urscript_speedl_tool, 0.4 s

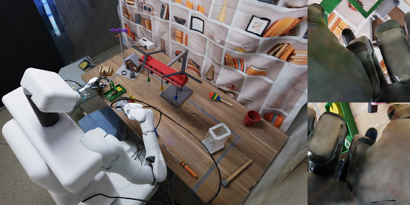R -187 1070 772, 30 73 61, 84 10 -53, 25, tips -42 -144 241, -41 -179 242, -18 -139 143, 9 -133 147, 29 -139 138. L -344 1068 984, 99 14 -7, 7 -2 100, 34, tips -14 152 233, -15 194 232, 1 151 133, 23 148 131, 42 154 122. Camera 1185, 0 80 60, 100 0 0

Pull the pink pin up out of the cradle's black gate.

speedl(in_tool([-0.008, -0.042, 0.052, 0.14, 0.08, -0.31]), a=5) # right
rq_move(193) # right
set_thumb([0.000, 0.000, 0.000]) # right
set_index([0.000, 0.000, 0.000]) # right
set_middle([0.000, 0.000, 0.000]) # right
set_ring([0.000, 0.000, 0.000]) # right
set_little([0.000, 0.000, 0.000]) # right
speedl(in_tool([0.000, 0.000, 0.000, 0.00, 0.00, 0.00]), a=5) # left
rq_move(159) # left
set_thumb([0.000, 0.000, 0.000]) # left
set_index([0.000, 0.000, 0.000]) # left
set_middle([0.000, 0.000, 0.000]) # left
set_ring([0.000, 0.000, 0.000]) # left
set_little([0.000, 0.000, 0.000]) # left
